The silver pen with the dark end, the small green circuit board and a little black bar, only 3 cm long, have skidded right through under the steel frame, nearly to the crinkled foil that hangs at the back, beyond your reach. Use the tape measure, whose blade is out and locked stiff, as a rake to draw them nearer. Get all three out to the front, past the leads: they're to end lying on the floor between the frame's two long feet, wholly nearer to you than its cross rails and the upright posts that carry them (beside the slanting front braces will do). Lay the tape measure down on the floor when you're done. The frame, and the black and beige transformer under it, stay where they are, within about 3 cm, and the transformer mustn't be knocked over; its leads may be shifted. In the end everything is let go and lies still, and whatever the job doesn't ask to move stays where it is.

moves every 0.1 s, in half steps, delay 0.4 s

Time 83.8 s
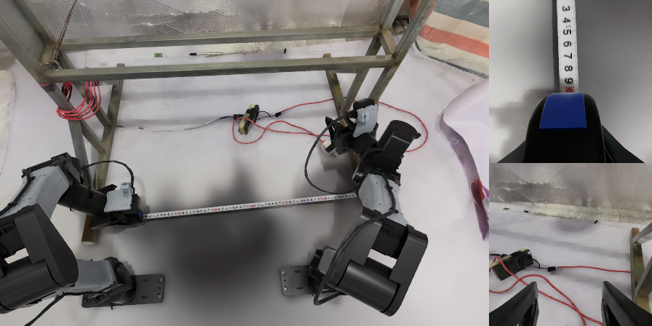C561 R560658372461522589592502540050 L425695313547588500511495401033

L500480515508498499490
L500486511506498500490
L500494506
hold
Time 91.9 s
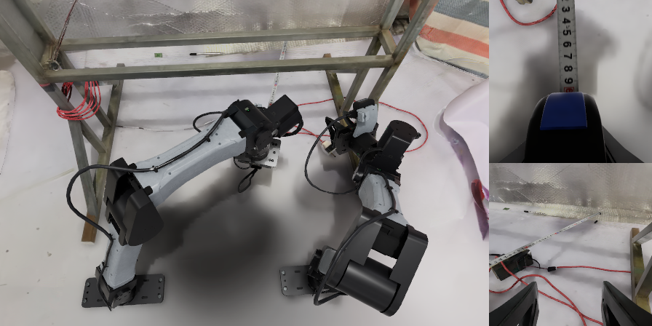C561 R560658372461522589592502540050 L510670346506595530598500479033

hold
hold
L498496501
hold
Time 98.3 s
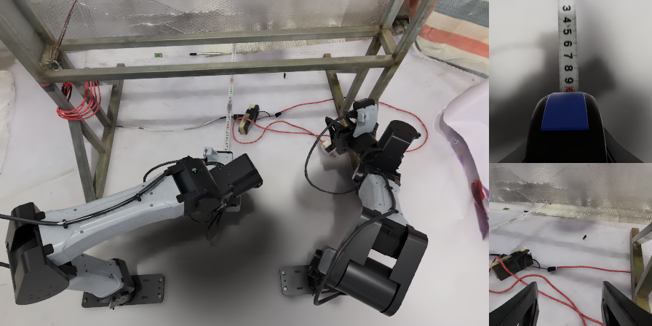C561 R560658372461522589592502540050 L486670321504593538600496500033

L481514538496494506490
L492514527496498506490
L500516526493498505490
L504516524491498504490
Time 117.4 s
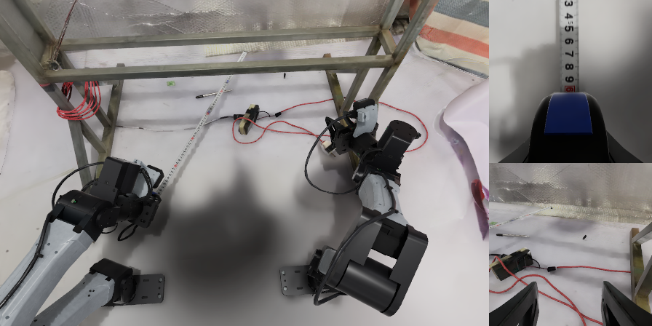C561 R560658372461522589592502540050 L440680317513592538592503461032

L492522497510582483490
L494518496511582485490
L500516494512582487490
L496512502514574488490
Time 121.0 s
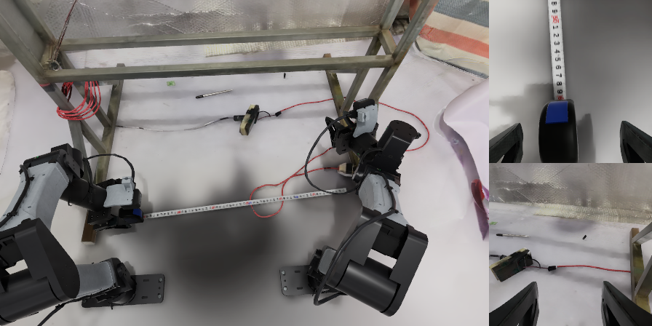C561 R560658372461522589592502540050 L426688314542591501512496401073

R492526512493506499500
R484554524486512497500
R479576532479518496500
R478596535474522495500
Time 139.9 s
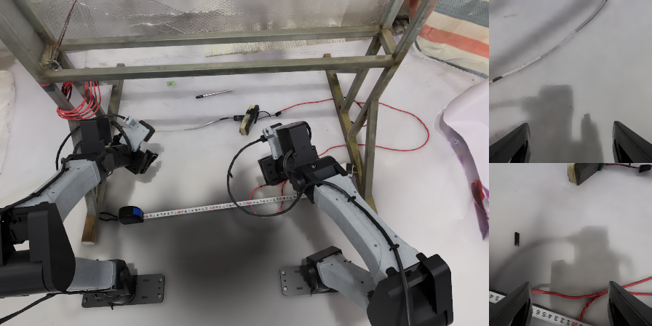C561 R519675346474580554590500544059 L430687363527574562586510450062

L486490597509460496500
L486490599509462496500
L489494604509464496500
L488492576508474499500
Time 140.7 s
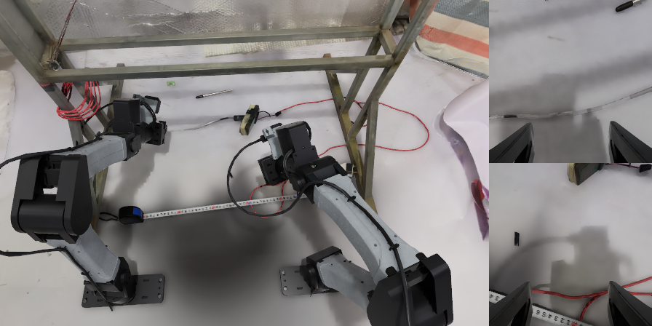C561 R519675346474580554590500544059 L431692389507570571599503487057

L493500572504482500500
L494500580504482500500
L497500598506480500500
L494504570504484500500
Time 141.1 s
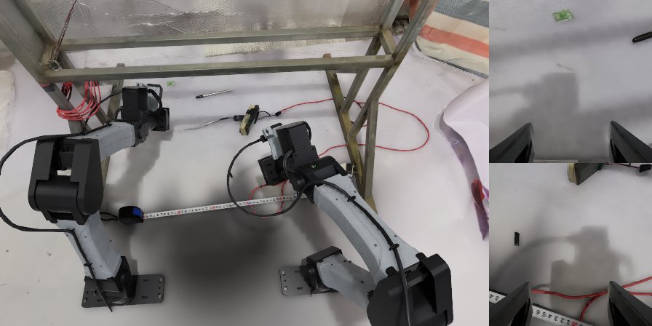C561 R519675346474580554590500544059 L432692400503568573600502494057

L494504570504482500500
L493504578504482500500
L497502592506480500500
L496506569504484500500
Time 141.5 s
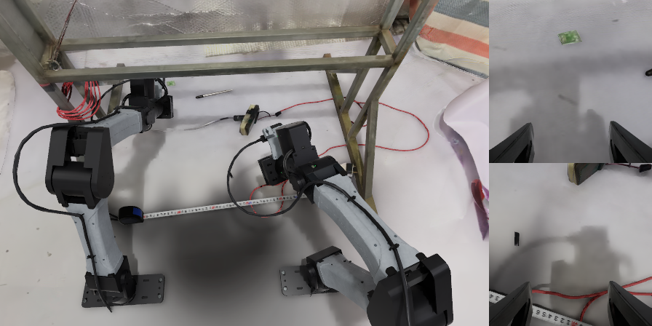C561 R519675346474580554590500544059 L432693413498567574600501501057

L496506558504484500500
L493504552505486502500
L493504552505486502500
L495508545503488501500
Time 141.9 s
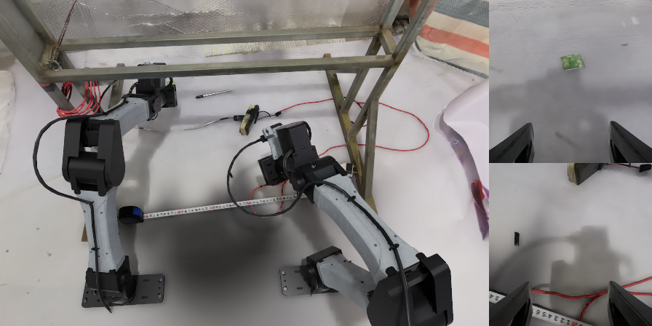C561 R519675346474580554590500544059 L433694424494566575600500507057

L494508539503488501500
L494506533504490500500
L495506530503490503500
L494506528503492503500
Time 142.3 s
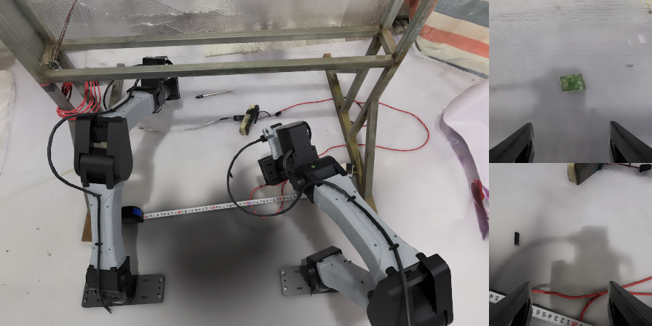C561 R519675346474580554590500544059 L433694430492565575599500511057

L494508528503492503500
L495510526501492502500
L493510520501492502500
L493508516503494501500
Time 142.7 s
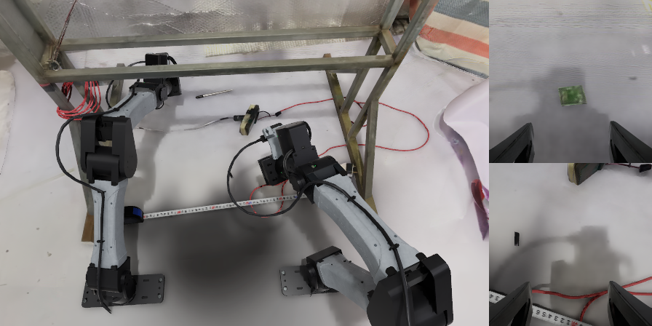C561 R519675346474580554590500544059 L433694434490565576599499514057

L495506513502494504500
L494506511502494504500
L494506511502494504500
L496508510
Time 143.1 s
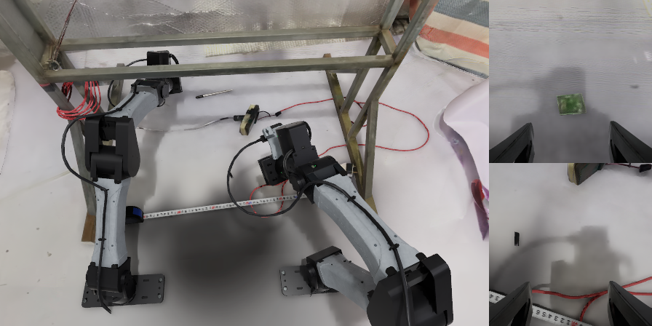C561 R519675346474580554590500544059 L433694436489565576599499515057

L496508506
L497506503
hold
hold
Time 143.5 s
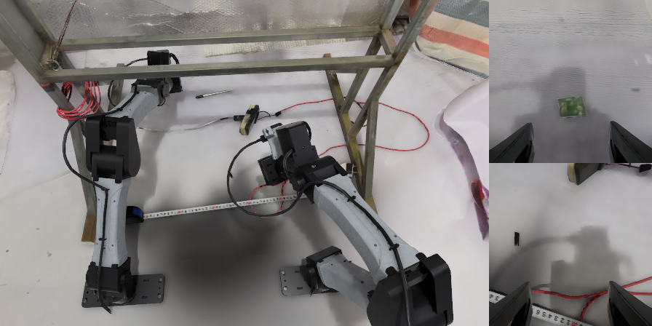C561 R519675346474580554590500544059 L433694437488564576599499516057

hold
hold
hold
hold
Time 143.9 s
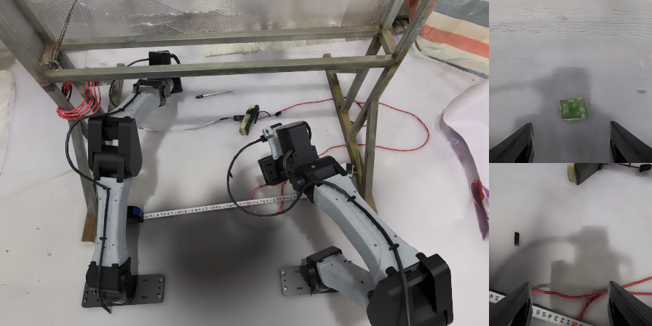C561 R519675346474580554590500544059 L432695438486564576598500518057

L500514511504500498500
L498526522509498501500
L497538529512496502500
L495544530510494503500
L495538526507496501500
L496528523509496501500
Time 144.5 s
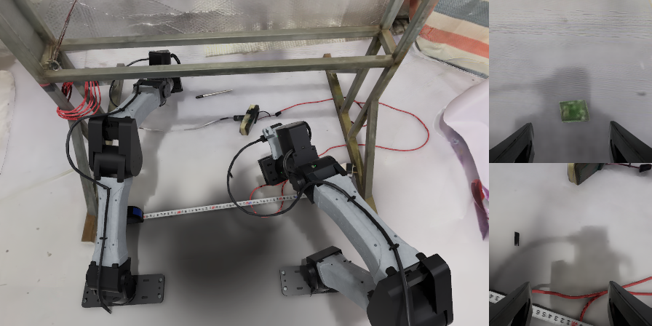C561 R519675346474580554590500544059 L432696439486563577598500518057

L497516519507498501500
L496512512505498502500
L497518508
L497526503
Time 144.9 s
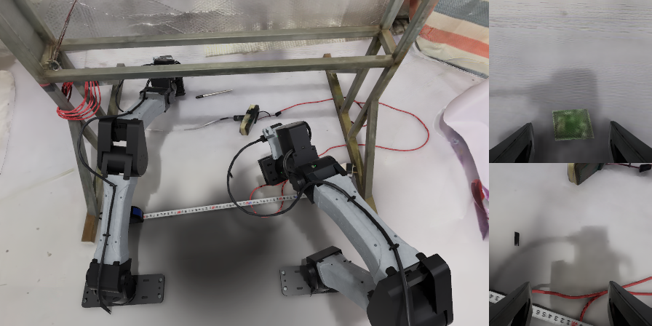C561 R519675346474580554590500544059 L432705444484559579598500520057

L498526501
L499526498
L498526496
L498526496
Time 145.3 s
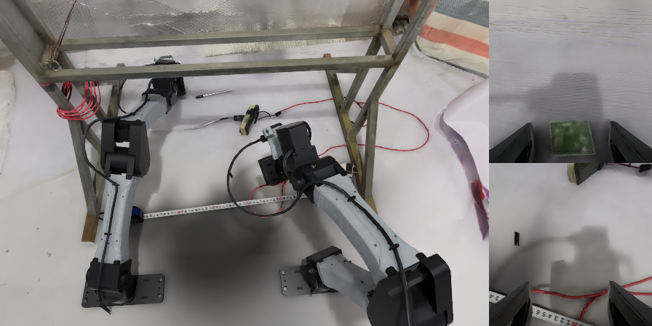C561 R519675346474580554590500544059 L432705446483556581598500521057

L500526494
L500526494
L500526494
L500524494
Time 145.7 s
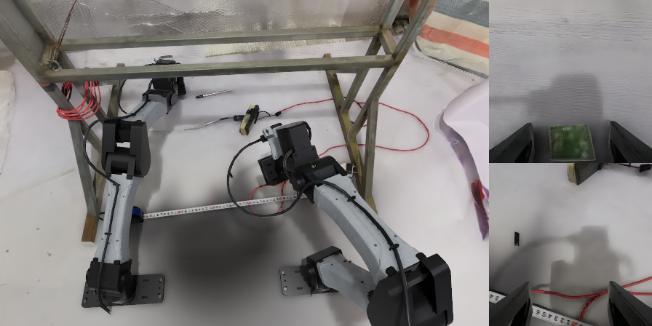C561 R519675346474580554590500544059 L432705446482555581598500521057

L500524494496502500460
L500524494496502500460
L499524492494502500465
L501524491493502499470
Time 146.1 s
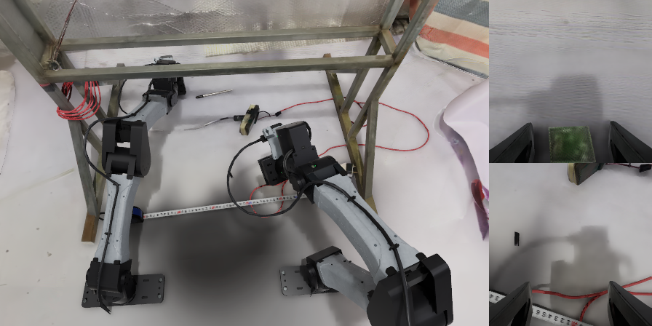C561 R519675346474580554590500544059 L432705447482555582598500522057

L501522491493502499470
L501522491493502499470
L503504492493502499490
L503484492496502500490
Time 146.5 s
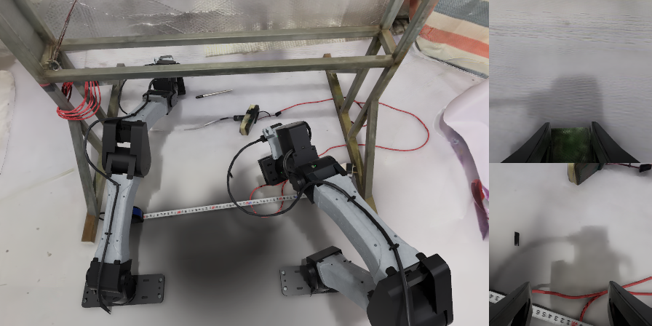C561 R519675346474580554590500544059 L431705447482554582598500522030

L505448485
L506418474
L504420479
L504420494
L506424504510500498490
L504424505510500498490
L504424505510500498490
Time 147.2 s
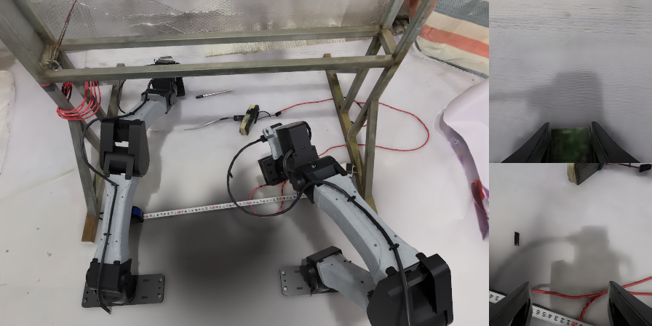C561 R519675346474580554590500544059 L431705443482560578598502521030

L505422507510500498490
L506426508512500497490
L505426511514500498490
L503430512514500498490
L503444512513498499490
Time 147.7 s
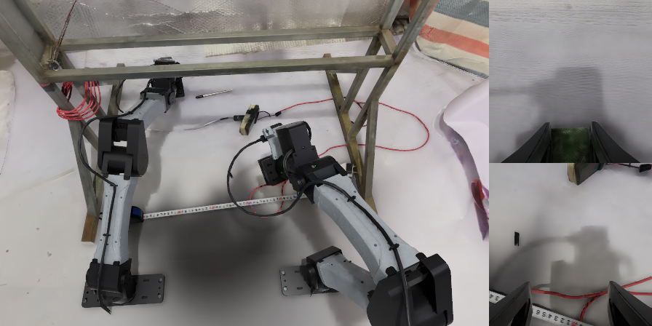C561 R519675346474580554590500544059 L431705442482562577598502521030

L499468509508498499490
L500492506
L500500504
L500500504
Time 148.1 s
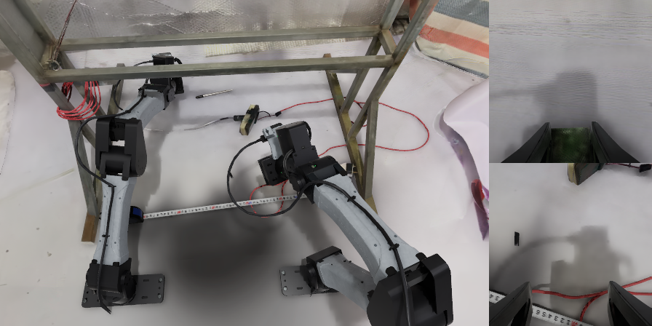C561 R519675346474580554590500544059 L432697442483558579598501521030

L500500504
L499500503
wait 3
L499504503
L498506501
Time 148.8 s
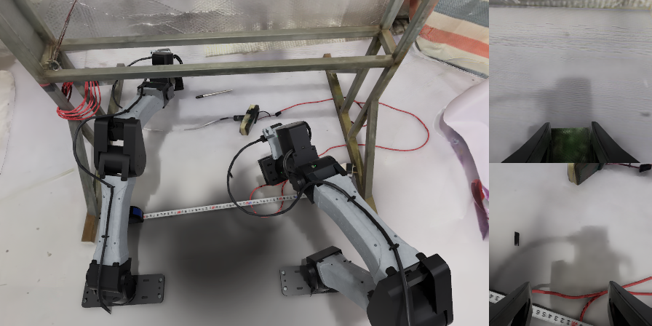C561 R519675346474580554590500544059 L432696443483557580598500521030

L498508501
L499512498
L497512499
L499512498
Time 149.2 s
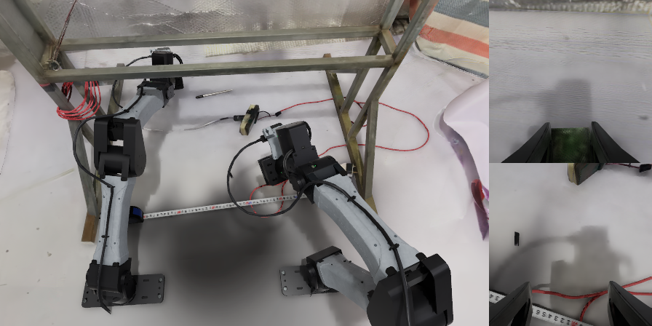C561 R519675346474580554590500544059 L432694443483556581598499521030

L500510468496502502490
L501510439496504502490
L503508408492506501490
L506476404496506500490
L509452410502508499490
L511450411502510499490
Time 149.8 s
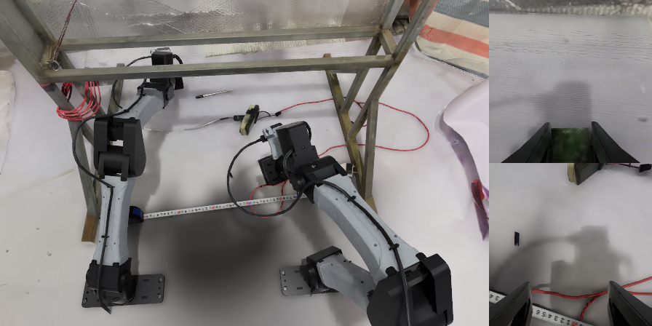C561 R519675346474580554590500544059 L432698440483557580598500521030

L510466407500510500490
L510480403496512500490
L511488400494512500490
L512488402496514500490
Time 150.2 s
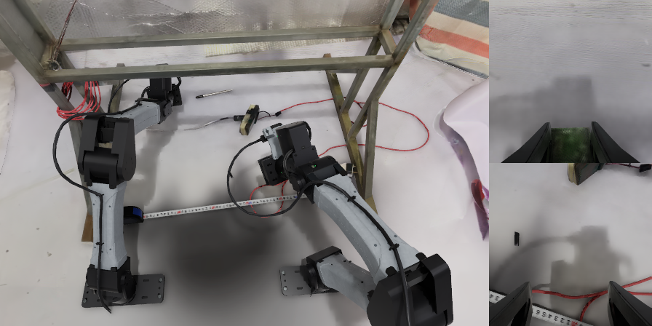C561 R519675346474580554590500544059 L432698427484559579598500520030

L513486404496516500490
L512488402496516500490
L511490400494518500490
L511492400494518500490
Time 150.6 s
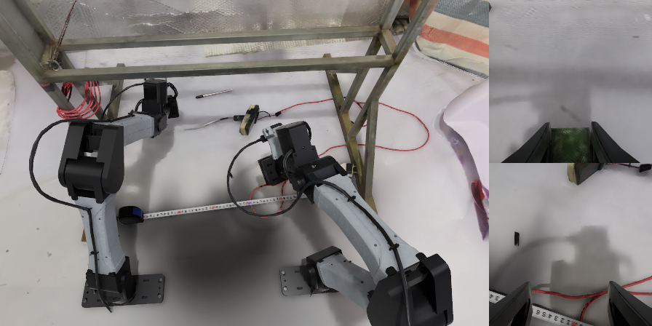C561 R519675346474580554590500544059 L433695410486560579599500517030

L512494402494518500490
L514496401494520500490
L513500400494520500490
L513502400493520499490
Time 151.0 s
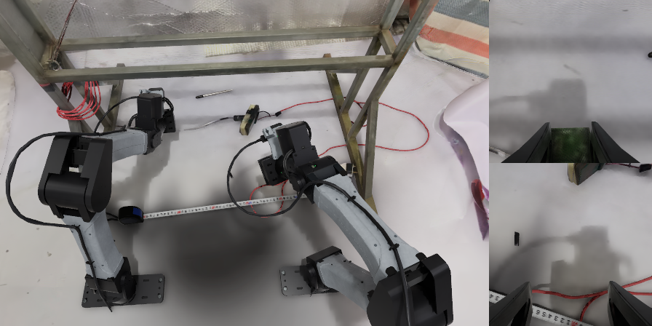C561 R519675346474580554590500544059 L433695397490563577599500512030

L513508400493520499490
L513514400493520499490
L514520397491520499490
L513526406494518500490
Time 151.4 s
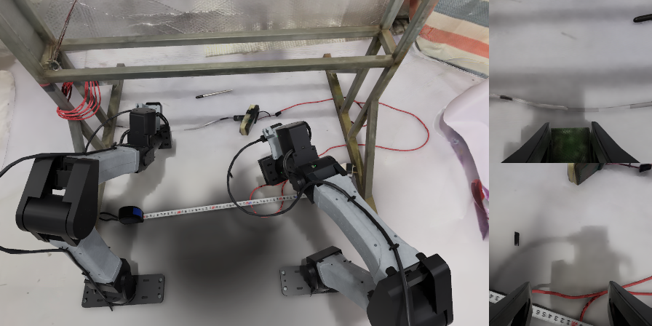C561 R519675346474580554590500544059 L434694383495565576600500506030

L513530415494514500490
L509542423494512500490
L507546428496508500490
L505548439496508502490
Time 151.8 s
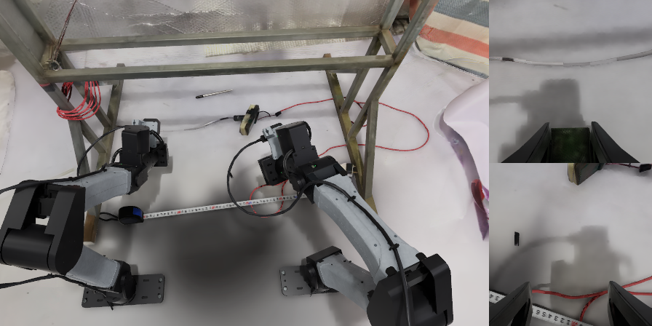C561 R519675346474580554590500544059 L435695369501567574600500499030

L505546448496506502490
L502542462496504502490
L500546470494504500490
L499544472490504502524
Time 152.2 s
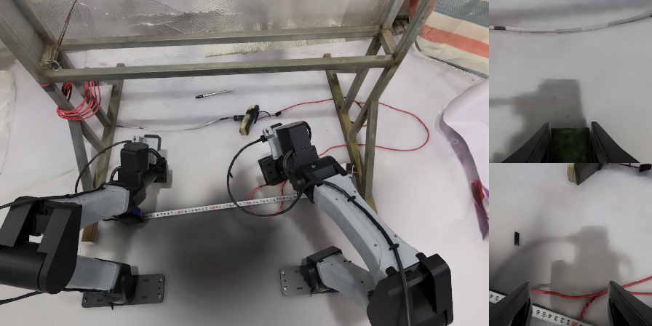C561 R519675346474580554590500544059 L436700358504567574600499496030

L499538470487504501524
L499528472490504502520
L499526472492504501500
L498526473492504501500
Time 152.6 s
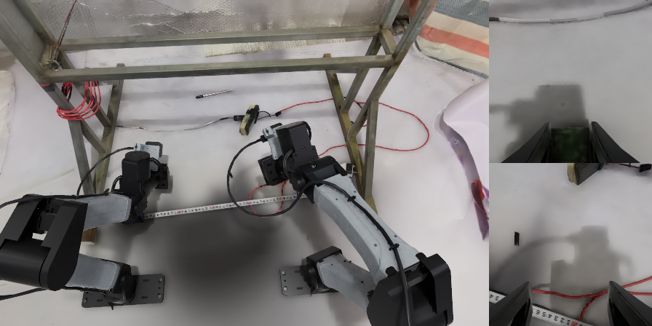C561 R519675346474580554590500544059 L436703357504566575600499495033

L498526473492504501500
L501502480494502500500
L502478488
L501438487
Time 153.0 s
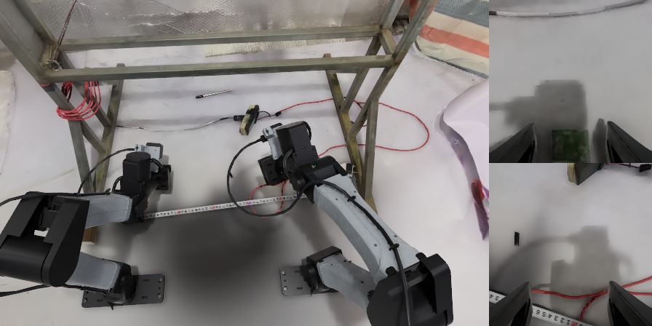C561 R519675346474580554590500544059 L436704356504566575600499495053

L503398490
L506400510514502497500
L510420529520500496500
L506464519510500498500
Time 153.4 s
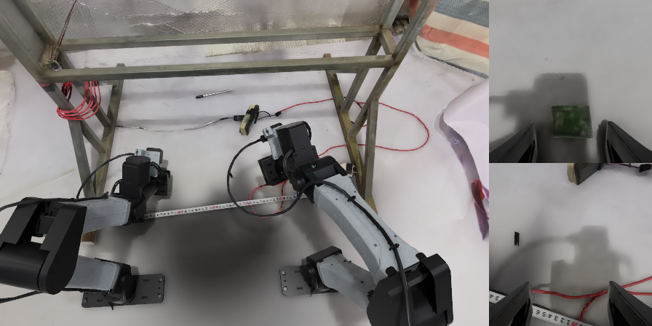C561 R519675346474580554590500544059 L435705350504573568600500494053

L505480511
L503478512
L503478512
L503480512506500498500
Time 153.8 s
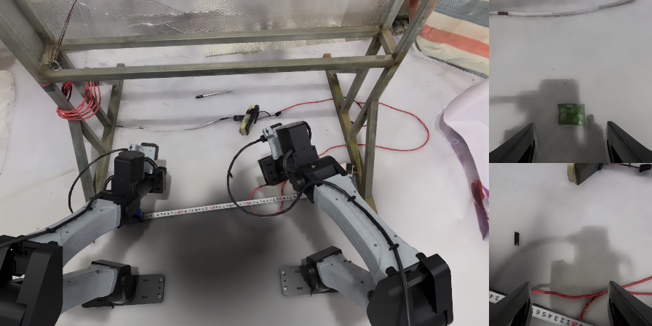C561 R519675346474580554590500544059 L436695350504570571600500494053

L504482509
L502488506
L501494502
hold
